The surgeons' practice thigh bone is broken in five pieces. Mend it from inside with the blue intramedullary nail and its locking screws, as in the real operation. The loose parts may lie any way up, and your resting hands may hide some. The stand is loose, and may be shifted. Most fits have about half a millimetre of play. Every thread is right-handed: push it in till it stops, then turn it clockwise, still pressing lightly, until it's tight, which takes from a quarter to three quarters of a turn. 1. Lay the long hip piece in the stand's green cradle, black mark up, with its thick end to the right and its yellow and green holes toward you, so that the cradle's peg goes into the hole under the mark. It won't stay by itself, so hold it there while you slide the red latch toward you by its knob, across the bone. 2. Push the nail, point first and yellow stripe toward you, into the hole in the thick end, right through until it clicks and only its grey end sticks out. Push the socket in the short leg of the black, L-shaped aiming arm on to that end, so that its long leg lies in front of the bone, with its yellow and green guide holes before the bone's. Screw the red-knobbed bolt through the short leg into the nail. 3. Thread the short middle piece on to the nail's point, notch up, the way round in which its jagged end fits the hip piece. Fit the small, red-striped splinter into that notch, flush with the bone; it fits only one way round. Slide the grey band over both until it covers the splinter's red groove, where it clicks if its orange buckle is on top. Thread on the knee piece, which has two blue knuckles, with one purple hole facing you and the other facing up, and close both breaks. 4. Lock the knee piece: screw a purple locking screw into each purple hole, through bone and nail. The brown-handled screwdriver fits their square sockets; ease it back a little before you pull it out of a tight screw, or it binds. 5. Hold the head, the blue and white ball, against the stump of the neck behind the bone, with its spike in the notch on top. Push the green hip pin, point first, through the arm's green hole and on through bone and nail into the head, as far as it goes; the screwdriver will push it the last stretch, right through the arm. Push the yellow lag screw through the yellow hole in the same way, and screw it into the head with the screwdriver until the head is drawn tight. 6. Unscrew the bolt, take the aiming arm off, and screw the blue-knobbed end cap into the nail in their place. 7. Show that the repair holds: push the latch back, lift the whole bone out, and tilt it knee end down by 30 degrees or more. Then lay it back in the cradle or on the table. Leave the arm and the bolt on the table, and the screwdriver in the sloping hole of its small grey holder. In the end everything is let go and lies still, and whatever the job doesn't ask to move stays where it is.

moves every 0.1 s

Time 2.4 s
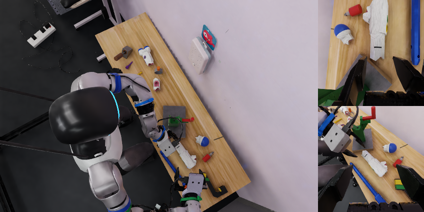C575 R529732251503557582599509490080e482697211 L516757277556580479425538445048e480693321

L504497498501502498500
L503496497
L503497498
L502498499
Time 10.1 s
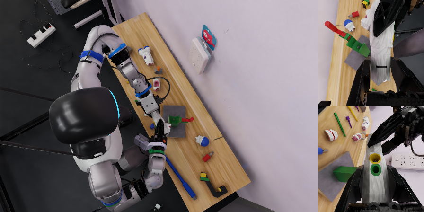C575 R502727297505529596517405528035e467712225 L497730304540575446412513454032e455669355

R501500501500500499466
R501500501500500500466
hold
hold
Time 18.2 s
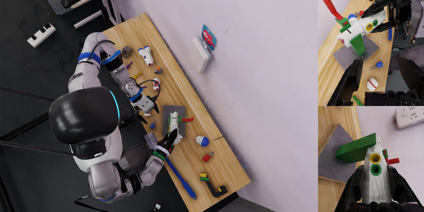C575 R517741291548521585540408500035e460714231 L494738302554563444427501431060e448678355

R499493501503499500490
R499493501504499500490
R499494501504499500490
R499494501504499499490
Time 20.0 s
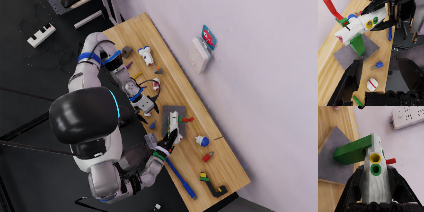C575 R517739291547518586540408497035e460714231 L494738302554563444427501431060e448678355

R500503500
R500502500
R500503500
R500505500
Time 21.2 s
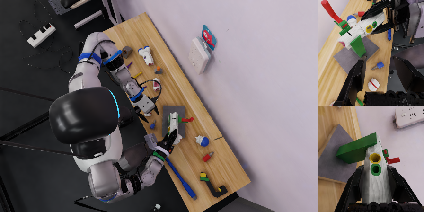C575 R517742290548519586540408498035e460714231 L495737302551564442422506438042e451678354

L521495500524535490485
L520496500525535490500
L520498503526535490500
L522497502525535490500
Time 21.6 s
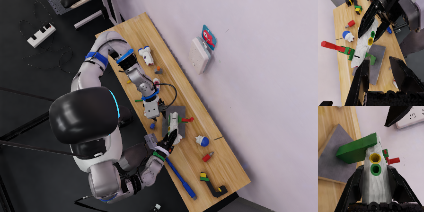C575 R517742290548519586540408498035e460714231 L503734300534575443406529483034e462673352

L524496503525535490500
L525495503526535489500
L526493503525535488500e527492484
L525493503525536489500e525493482
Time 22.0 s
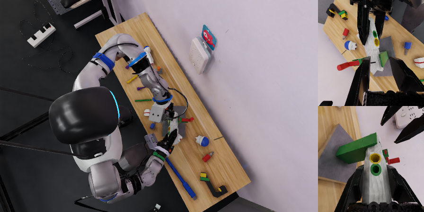C575 R517742290548519586540408498035e460714231 L510733300520587455414537534034e473669347

L528492504525535488500
L532488504525535487500
L530489504525535487500
L529490504525536488500
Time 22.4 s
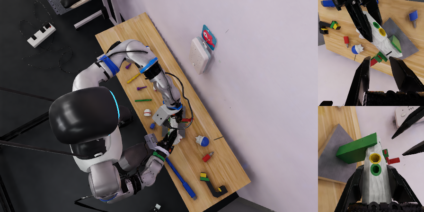C575 R517742290548519586540408498035e460714231 L519730299516595473445532577034e481666339

L529489504524536488500
L530489504525535488500
L531488506525534488500
L530488504525535488500
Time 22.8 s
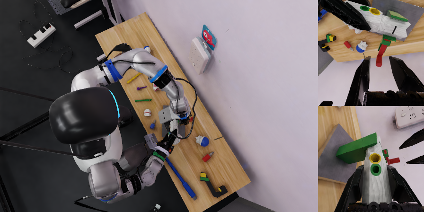C575 R517742290548519586540408498035e460714231 L527727298521597491488511599034e488662329

L522490508517522491500
L514493508509509495500
L508494505503501497500
L508494503
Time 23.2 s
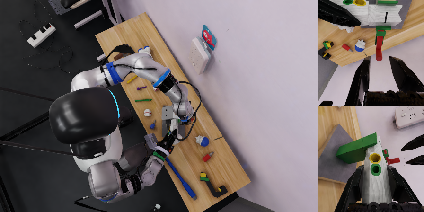C575 R517742290548519586540408498035e460714231 L530727299524597498503501600034e489661325

L507494501e500501501
L507494501
L506494500
L502497501
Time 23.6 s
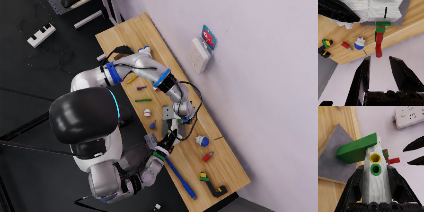C575 R517742290548519586540408498035e460714231 L531726300526597499503500600034e489661325

hold
hold
hold
hold
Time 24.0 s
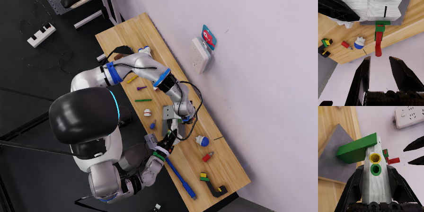C575 R517742290548519586540408498035e460714231 L531725300526596499503500600034e489662324

hold
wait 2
L504510500500501502500
L508521500499503503500
L509524501500502503500
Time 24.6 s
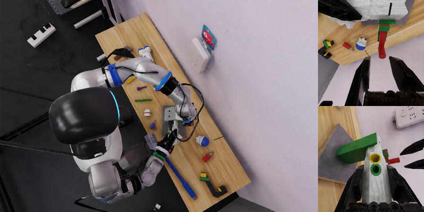C575 R517742290548519586540408498035e460714231 L533729298525597497506502600034e490664322

L508520507
L506516506
L503515505
L501510504
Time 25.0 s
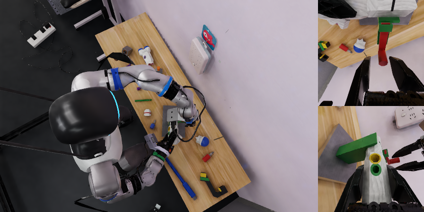C575 R517742290548519586540408498035e460714231 L535734299524597497505502600034e491668317

L500506505
L499503503501500501466
L498504501501501501466
L498504502501501501481
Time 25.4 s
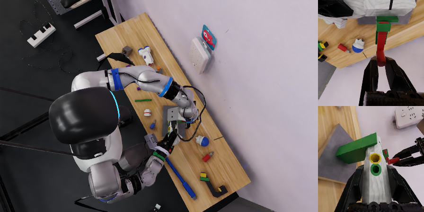C575 R517742290548519586540408499035e460714231 L535734300524597498505501600014e491668317

L498503501500501501487
L498503501500501501487
L498503501501500501487
L498503501
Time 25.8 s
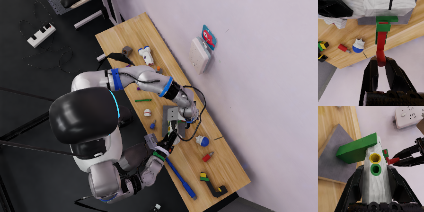C575 R517742290548519586540408499035e460714231 L535734299524597497506501600014e491668317

L498503501
L498503501
L498503501
L498503501
L498503501
L498503500
L498503500
L498503500
L498503501
L498503501
L499503501
L498503501
L492503501
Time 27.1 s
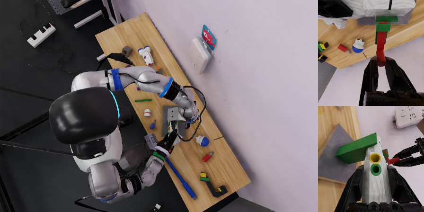C575 R517742290548519586540408499035e460714231 L535734299524597498506501600014e491668317

L486503501
L481503499
L480503501
L479503501
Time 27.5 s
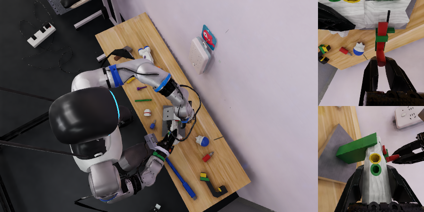C575 R517742290548519586539408499035e460714231 L530734300525597498506501600014e490667323

L479503500
L485503501
L491503501
L495503501
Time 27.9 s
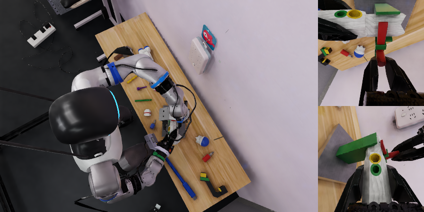C575 R517742290548519586539408499035e460714231 L527734300525597498506501600014e489666326

L496502501
L496502501
L496502501
L496502501
L497502501
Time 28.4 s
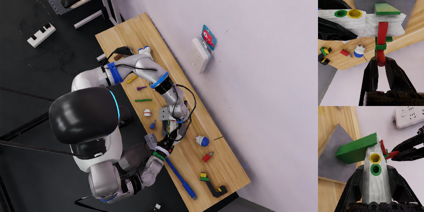C575 R517742290548519586539408499035e460714231 L527734300526597498505501600014e489666326

L497502501
L497502501
L497502501
L497502501
L497502501
L497502501
L498501501
L497502501
L498502501
L498502501
R500500500500500500516 L499501500500500500516
R499500500500500501516 L499500499500500500516
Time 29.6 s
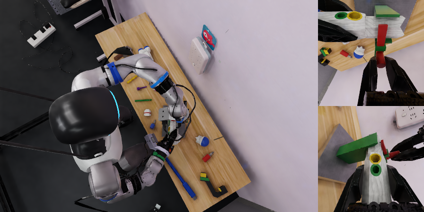C575 R517742291547520586540408500042e461714231 L525735301523597499505500600022e488666327

R499499500501500500513 L501499500500500499512
R501497499 L508494496498500496500
R501497499 L508494496498500496500
L508494495499500496500
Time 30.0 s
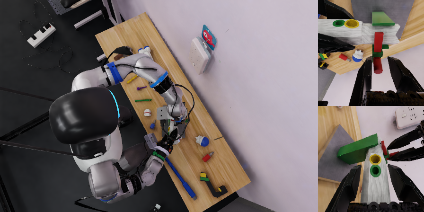C575 R517742291547519586540408499049e461714231 L525736301522598500505499600028e488667327

L509494496499500496500
L507494496499501497500
L505496496
L503497498
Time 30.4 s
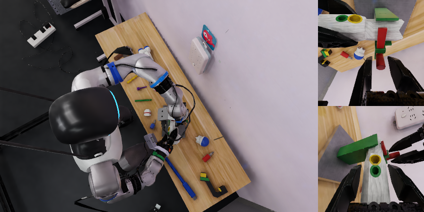C575 R517742291547519586540408499049e460714231 L526735300524597498506501600028e488666327

L502499500
hold
hold
hold
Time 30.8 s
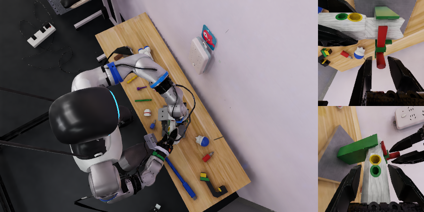C575 R517742291547519586540408499049e460714230 L526735300524597498506501600028e488666327

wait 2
R493497487 L495484499
R485494473 L490468499
R480492459495500503493 L478469499488491506532
R481495450489500505493 L471479502478480512532
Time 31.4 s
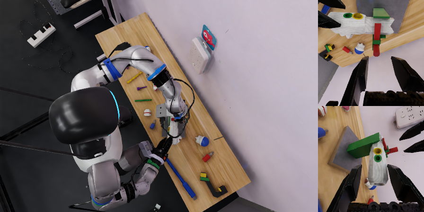C575 R510742281546524585544410502045e455711224 L523725302523597495499506600049e485661333

R488501443479500510495 L467489502470473516519
R496505438473501514500 L467492500467472517500
R510507436468503517500 L469493501466470517500
R515512435465503519500 L470492502467470517500
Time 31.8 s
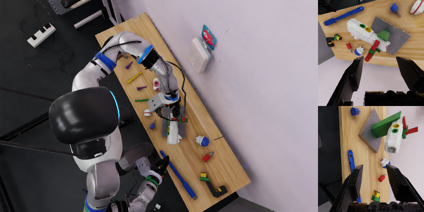C575 R508746259537560571559426531043e452703213 L513723306512593466460536585060e475662345

R522514437464504520500 L471491502467470517500
R526515438463504521500 L471490502467470516500e460511523
R534516442462505521500 L471490502466470516500e459511520
R535519443461506522500 L472487500466471515500
